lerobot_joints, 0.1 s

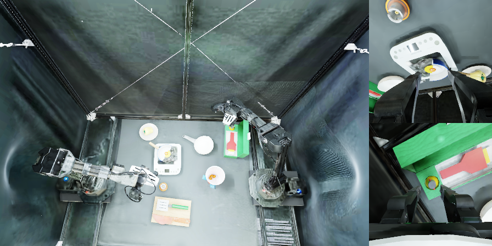R joints -61 24 0 -7 78 -27, 364 -299 85, -11 -21 -97, -85 52 -2, 36. L joints -7 -12 37 26 57 93, 52 158 141, 34 -21 -92, 41 91 -6, 36. Camera -206 16 1263, 43 -2 -90, 2 -100 3
{"right_j1.pos": -61.2, "right_j2.pos": 23.7, "right_j3.pos": -0.2, "right_j4.pos": -6.8, "right_j5.pos": 77.9, "right_j6.pos": -27.3, "right_grip.pos": 58, "left_j1.pos": -6.7, "left_j2.pos": -11.9, "left_j3.pos": 37.3, "left_j4.pos": 25.9, "left_j5.pos": 57.2, "left_j6.pos": 93.2, "left_grip.pos": 58}

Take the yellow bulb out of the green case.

{"right_j1.pos": -61.3, "right_j2.pos": 25.2, "right_j3.pos": 0.9, "right_j4.pos": -7.0, "right_j5.pos": 76.5, "right_j6.pos": -26.7, "right_grip.pos": 59, "left_j1.pos": -6.7, "left_j2.pos": -11.9, "left_j3.pos": 37.3, "left_j4.pos": 25.9, "left_j5.pos": 57.2, "left_j6.pos": 93.2, "left_grip.pos": 59}
